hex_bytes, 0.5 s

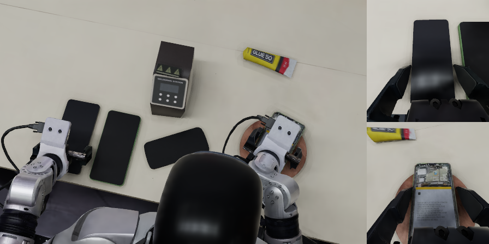R 207 931 329, 39 66 64, 86 0 -52, 82. L -246 944 323, 15 75 65, 98 -1 -22, 81. Camera 955, 0 93 37, 100 0 0

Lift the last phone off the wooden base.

8007F87FF8078018039348D280C7107008827F2000
